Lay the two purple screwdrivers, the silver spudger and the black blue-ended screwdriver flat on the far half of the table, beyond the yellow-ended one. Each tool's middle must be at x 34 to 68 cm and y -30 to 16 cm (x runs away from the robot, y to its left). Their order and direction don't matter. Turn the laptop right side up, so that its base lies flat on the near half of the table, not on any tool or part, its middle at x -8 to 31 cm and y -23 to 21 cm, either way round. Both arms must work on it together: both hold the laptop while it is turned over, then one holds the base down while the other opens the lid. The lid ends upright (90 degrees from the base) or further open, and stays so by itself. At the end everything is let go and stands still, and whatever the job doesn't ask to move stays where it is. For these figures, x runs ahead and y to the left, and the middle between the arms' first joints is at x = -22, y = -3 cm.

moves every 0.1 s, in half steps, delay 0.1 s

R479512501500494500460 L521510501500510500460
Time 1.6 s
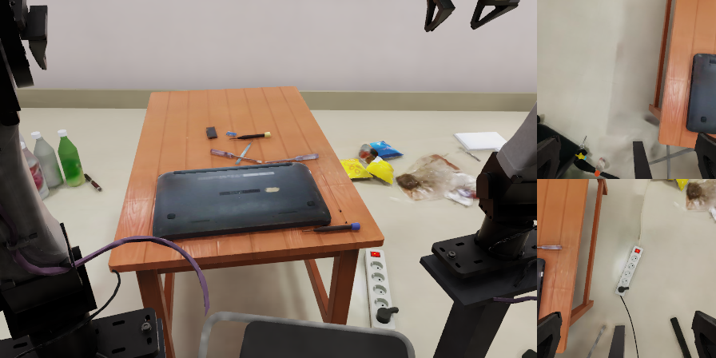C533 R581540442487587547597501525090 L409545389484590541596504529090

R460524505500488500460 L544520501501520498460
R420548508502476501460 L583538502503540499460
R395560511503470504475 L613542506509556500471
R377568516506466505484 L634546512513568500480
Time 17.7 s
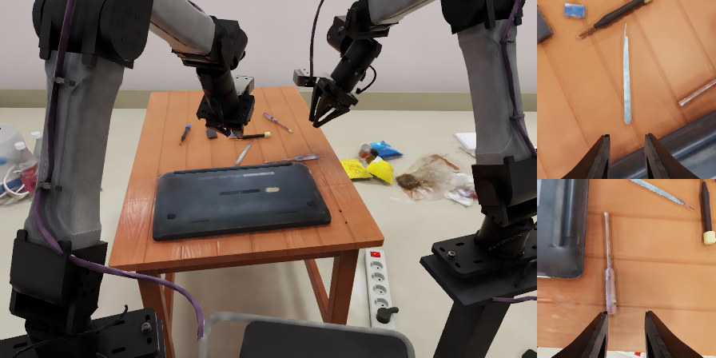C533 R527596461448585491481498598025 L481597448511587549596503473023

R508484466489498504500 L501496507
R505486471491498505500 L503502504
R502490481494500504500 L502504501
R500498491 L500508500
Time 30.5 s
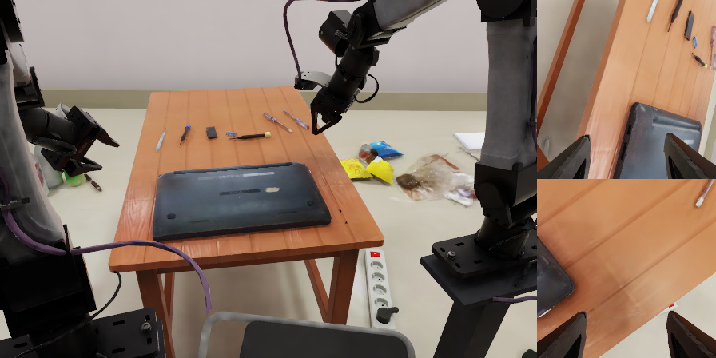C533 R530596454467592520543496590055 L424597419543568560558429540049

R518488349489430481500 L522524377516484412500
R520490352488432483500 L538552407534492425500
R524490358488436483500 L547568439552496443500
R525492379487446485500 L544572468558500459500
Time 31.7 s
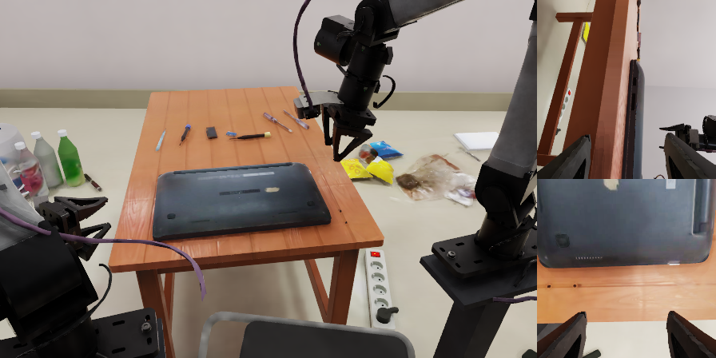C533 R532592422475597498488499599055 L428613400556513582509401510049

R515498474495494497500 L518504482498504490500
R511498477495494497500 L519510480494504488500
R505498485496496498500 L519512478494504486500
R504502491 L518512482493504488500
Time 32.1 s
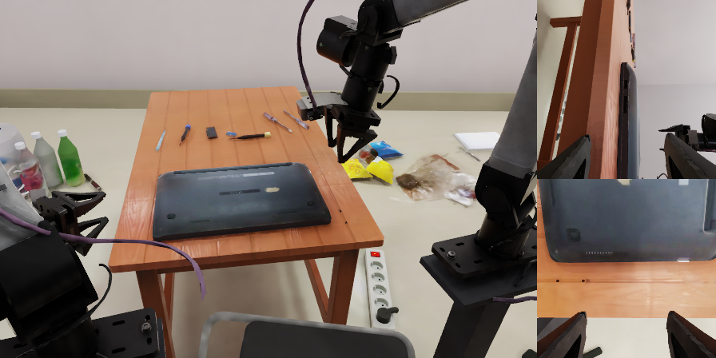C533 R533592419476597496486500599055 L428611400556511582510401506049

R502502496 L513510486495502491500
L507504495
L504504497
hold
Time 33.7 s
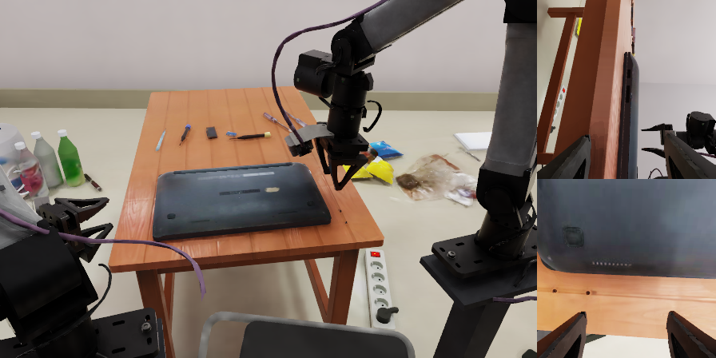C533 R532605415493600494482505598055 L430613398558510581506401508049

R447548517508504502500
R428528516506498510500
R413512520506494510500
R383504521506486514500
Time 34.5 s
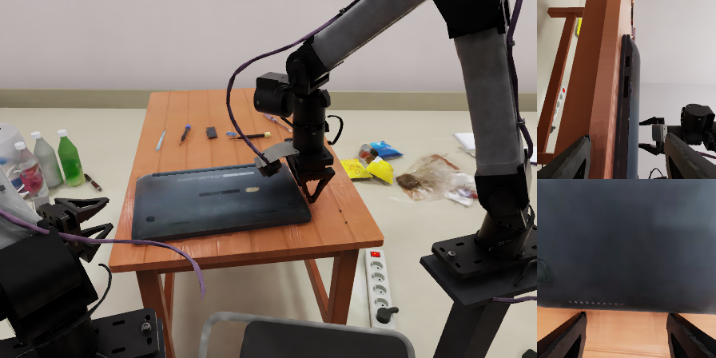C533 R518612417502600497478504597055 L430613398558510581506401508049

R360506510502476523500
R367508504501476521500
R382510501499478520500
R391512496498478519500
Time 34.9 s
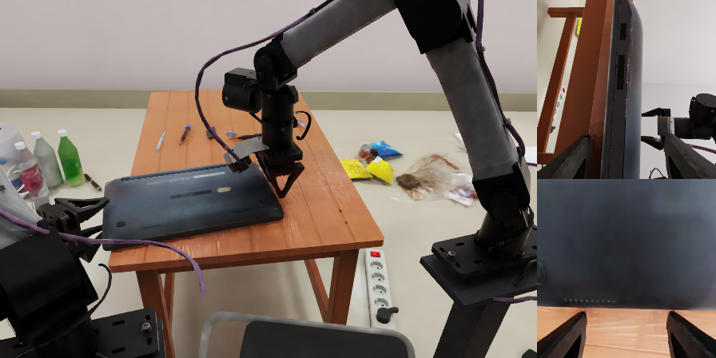C533 R504611420500600498470502595055 L430613398558510581506401508049

R410512494498482519500
R422514491496484518500
R434516490496488518500
R436516489498488519500
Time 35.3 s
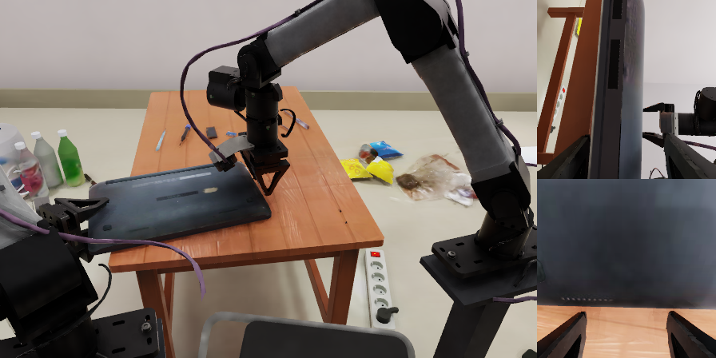C533 R499611421500600498466502594055 L430613398558510581506401508049

R436516489498490519500
R436516489498490519500
R436516489498490519500
R436516489497490521500
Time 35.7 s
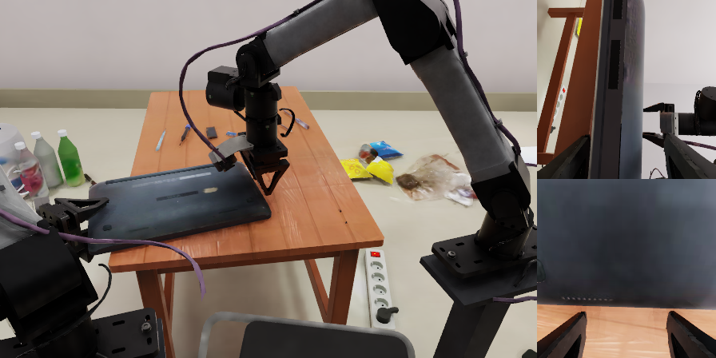C533 R499611421501600498466502594055 L430613398557510581506401508049

R436516489497490521500
R436516489499490521500
R461510494498492517500 L500500500500500500460
R485504499499494511500 L500500500500500500460
R518480509501490521500 L500498500500502500469
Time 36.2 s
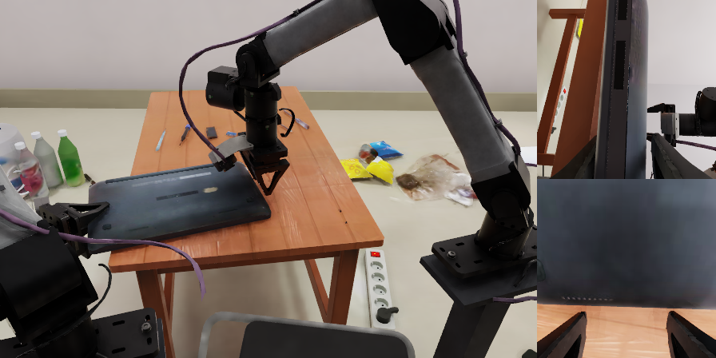C533 R499611421501600498466502594055 L429613398557511582507401508029

R549456517506486529500 L503500499497502496475
R541430520512476548500 L503500499495502496475
R517414535520470565500 L503498499497502496475
R485428531523464578500
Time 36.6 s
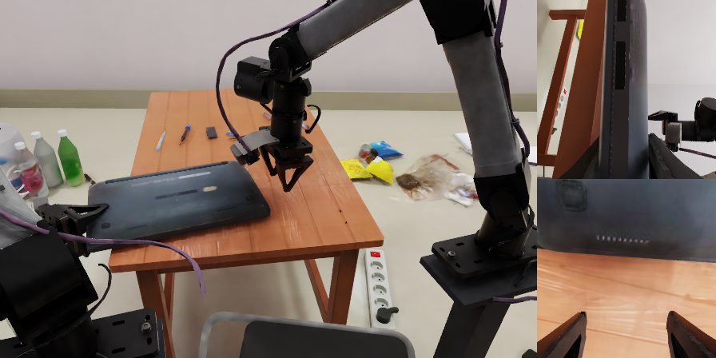C533 R508606420489599498460497591055 L429613399557511582507401508025

R473448520522458579500
R465466517522456579500 L506494496498502495490
R459470516523456582500 L509492495496504489490
R453466515525456586500 L509480495491506482490
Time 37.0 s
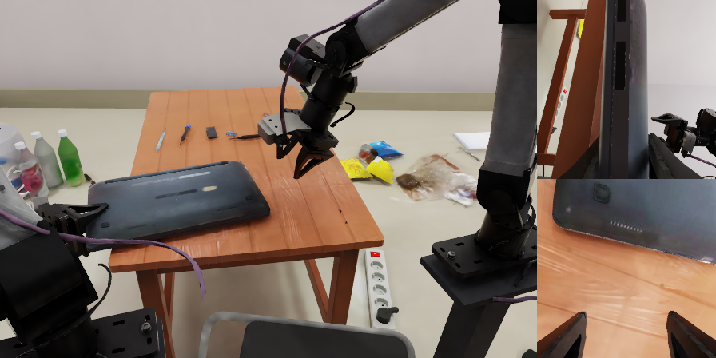C533 R511601421456590499450476583055 L429613399557511581506401509025

R451462514528456589500 L511468496484508474490
R449458513529456592500 L509456500478510467490
R450454511531456593500 L507450503474512465490
R453454510531456593500 L506448505473516465490
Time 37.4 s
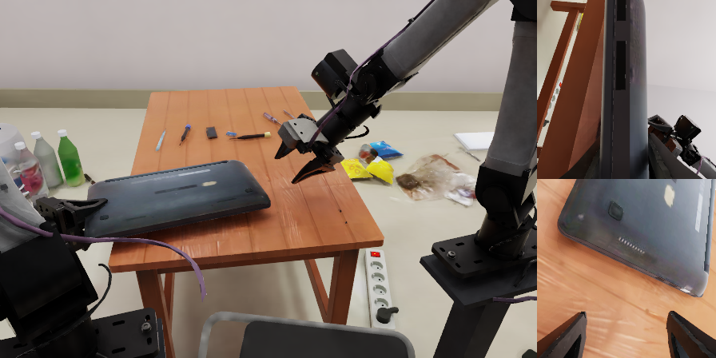C533 R509602421427568494450452572055 L429610399558513580499401517025

R460462505529456592500 L505444507472518462490
R468464502529458587500 L508442506472518462490
R473456500530460585500 L512438503472516462490
R478450500530466577500 L516438499474514463490
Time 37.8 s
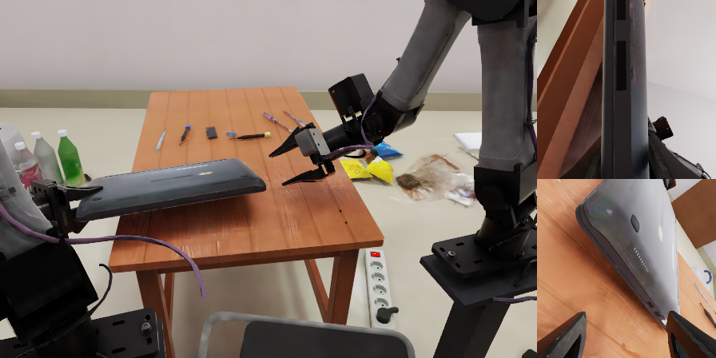C533 R505603421409537483461430560055 L427605402563520575494405530024

R485448499526470566500 L521440499477510465490
R492452498522478551500 L521448497484506468490
R495458502519484538500 L521452497490504471490
R497464505514492527500 L518454500495504473490
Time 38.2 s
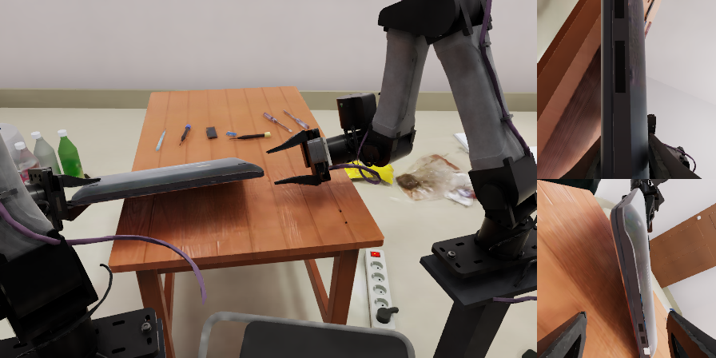C533 R502601420405512472475417550055 L427602402567524571490409541024

R498476508510496516500 L514458502497504474490
R500488509505500509500 L514460502499502475490
R501496512 L514460502501502476490
R500500513 L514462502502502477490
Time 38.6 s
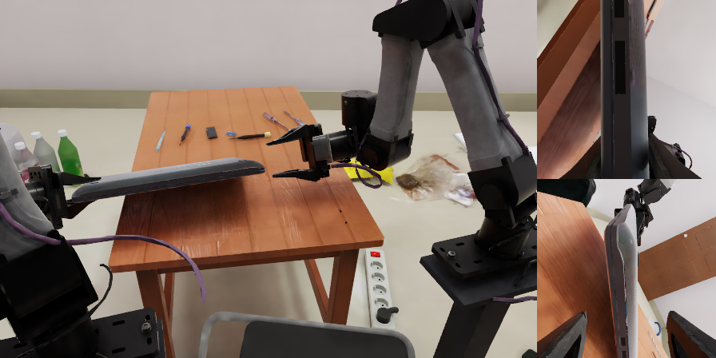C533 R502597420405506469480413545055 L427601402567525569489410543024

R501504512 L512462503501502479490
R499504506 L512464503503502479490
L507466503505500480490
L503470504508498484490
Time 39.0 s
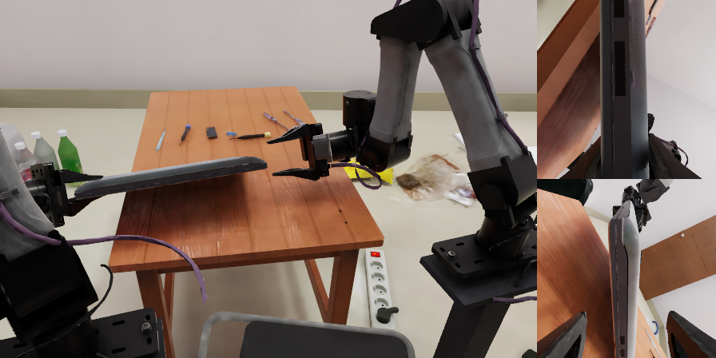C533 R502597421405505470481413545055 L428600402569525568487412546024

L500472504510498485490
L500474504511498487490
L498474504511498487490
L498474504511498487490
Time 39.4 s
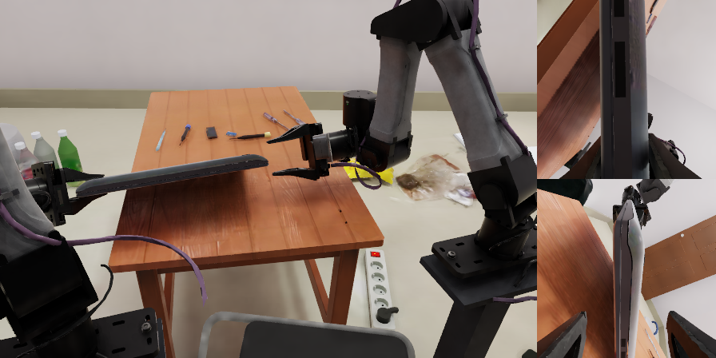C533 R502597421405504470482412545055 L429600402570525567486413547024

R492500498 L498474504512498488490
R482498496496500498500 L498474504512498488490
R465496490494500499500 L500474504512498488490
R451496483492498498500 L502474505512500488490
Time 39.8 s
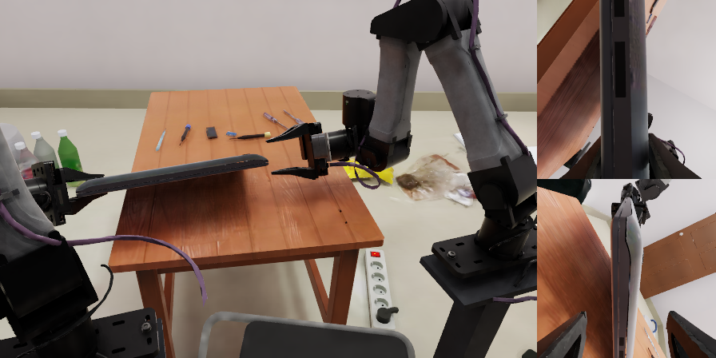C533 R501596422405504471482412545055 L429600402570525567486413547024

R444500477494498499500 L503476504512500488490
R445500480 L501476503514500489490
R455500487 L501476503514500489490
R462500491 L503476504514500489490
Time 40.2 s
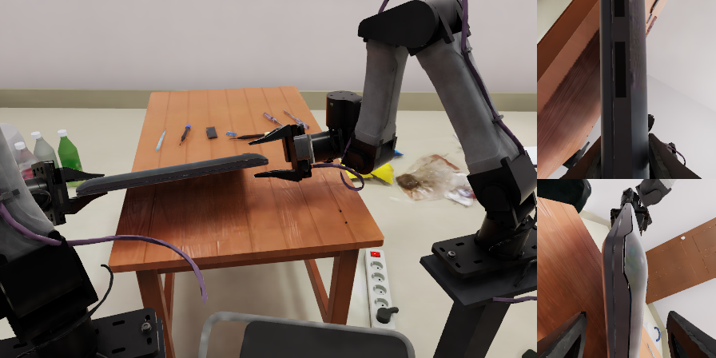C533 R493596418405504468481413546055 L429600402570525567485413548024

R474500494 L503476504514500489490
R480504495 L501476503514500489490
R488506497 L503476504514500489490
R493506497 L503476504514500489490
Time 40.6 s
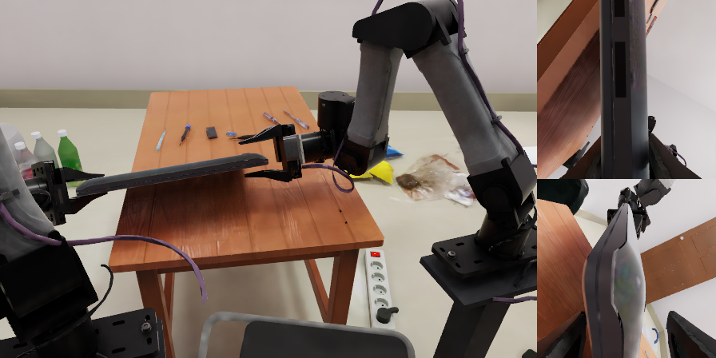C533 R489596417405503469482413546055 L429600402570525567485413548024

R495506497 L502476505514500489490
R497506496 L502476505514500489490
R495506496 L502476505514500489490
R496504494 L502476505514500489490
R498504495 L502476505512500488490
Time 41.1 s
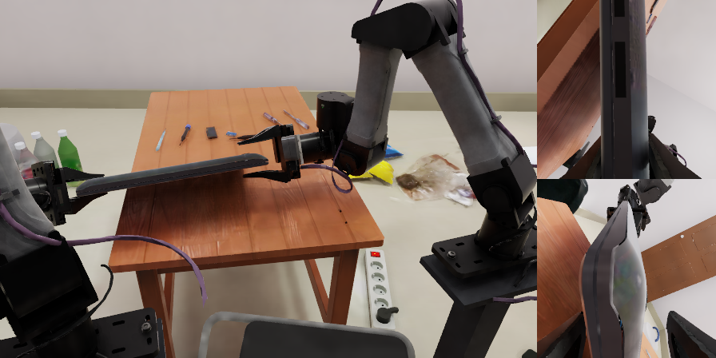C533 R488596417405503469482413546055 L429600402570525567485413548024

R499502497 L502474505512500488490
L502474505512500488490
L502474505512500488490
L502474505512500488490
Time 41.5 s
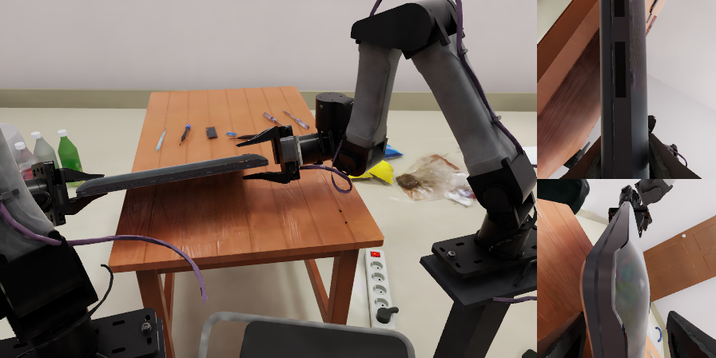C533 R488596417405504469481414547055 L429600402570525567486413547024

L502474505512500488490
R500498500499500502460 L502474505511500487490
R500498500499500502460 L502474505511500487490
R500498500499500502463 L502472505511500487490
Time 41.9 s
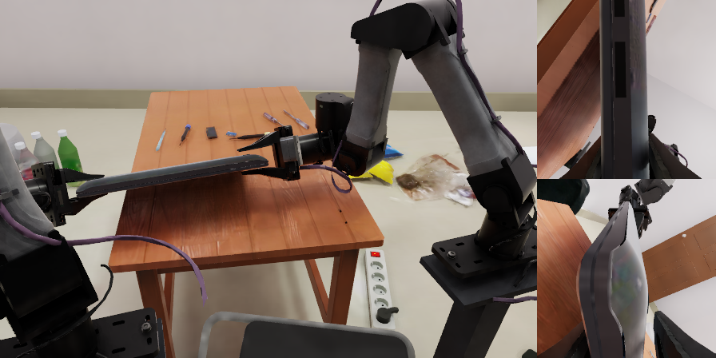C533 R488597417405504469481414548030 L429600402570525567486413547024

R500496500501500503476 L503474504511500490490
R500496500501500503477 L503474504511498490490
R500496500501500503477 L503474504511498490490
R500496500 L503474504511498490490
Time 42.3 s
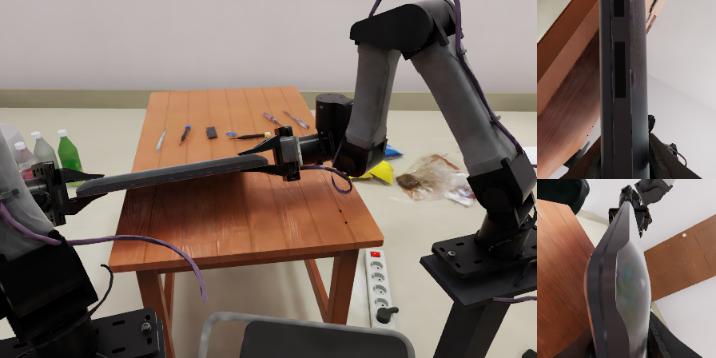C533 R488597417405504469481414548024 L429600402570525567485413547024

R500496500 L503474504511500490490
R500496500 L503474504511500490490
R500496500 L503474504511500490490
R498472504496500503490 L502460505503500488490
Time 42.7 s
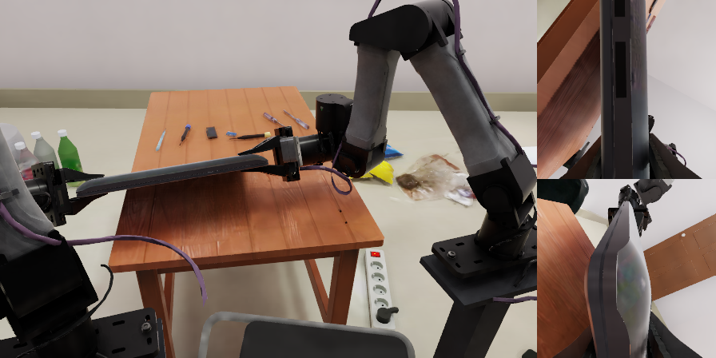C533 R488597417405504469481414548024 L429600402570524568485413547024

R497448505493498505490 L502448505496500485490
R495412511480498504490 L503426508481500480490
R493380514474496503490 L503408508467502475490
R494372517465494499490 L506402505457502470490
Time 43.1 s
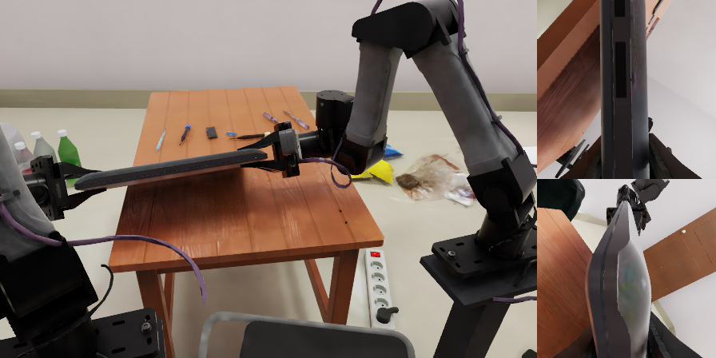C533 R488594418405503470480420556024 L429597402570528565482418555024

R496374518460490496490 L510404503452500466490
R499390515454486493490 L517422493448498461490
R503400512452484490490 L524436487443498457490
R506410514452482488490 L529444485442496454490
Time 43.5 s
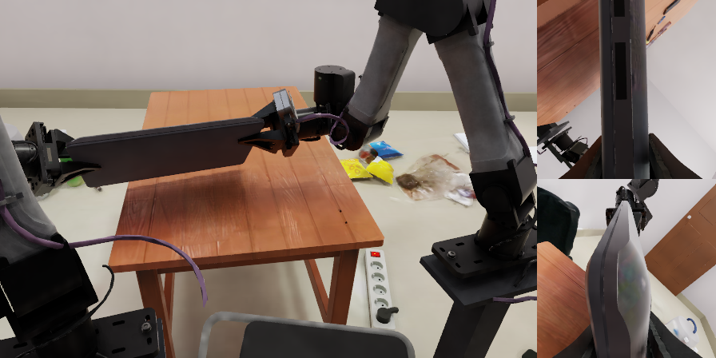C533 R487584421405502468473440575024 L428588403574536557474437573025

R508414515452482488490 L531446486443496452490
R510424516453482486490 L534456485442494450490
R510432516452482485490 L534462485440494449490
R509440518451482483490 L534470485439492446490
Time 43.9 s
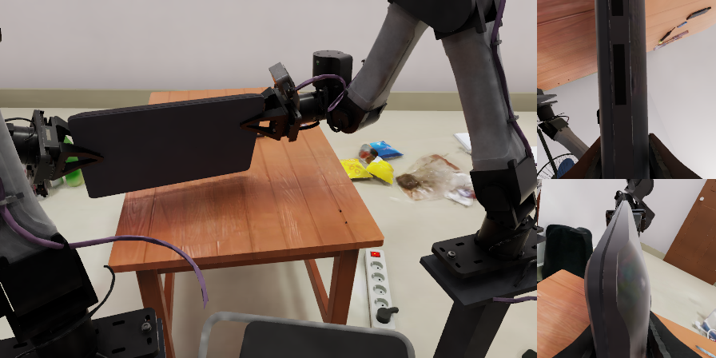C533 R488579424408502462463469588024 L431583402578538549463465586025

R507446519450482480490 L532476484438492444490
R502454519451482481490 L527482482440490444490
R498460519451484481490 L522486482440488444490
R492468516453484482490 L516490481441490447490
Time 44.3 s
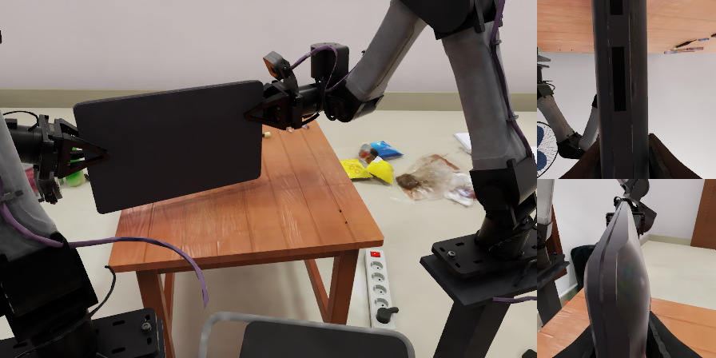C533 R489577427410502456456505590024 L434582400584534542455501589025

R489468514454488480490 L511492483441490447490
R481472511454492480490 L501496485441490452490
R479474507454494480490 L494498484440492458490
R471482504452496479490 L488504483439490461490
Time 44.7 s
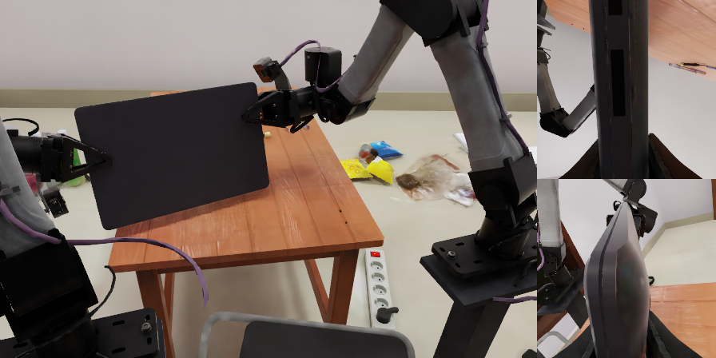C533 R488580429413501452456538581024 L435584398589527538455534582025

R465488503452498479490 L482510482438488463490
R463498498451498478490 L479520479437484461490
R461506497447500477490 L476528477439480457490
R465512499448500475490 L479532479441478452490
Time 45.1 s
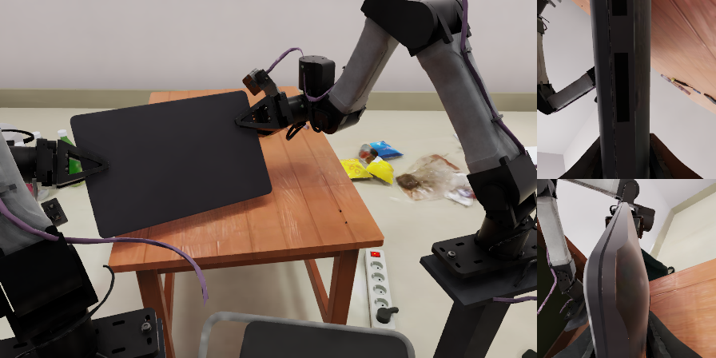C533 R484585430413500451462565566024 L433587398590523538456562566025

R469514500447500472490 L484534479443474448490
R475516506448502470490 L489532481442474445490
R480516510448502470490 L493530488444474446490
R482516514452504470490 L494526495445478449490
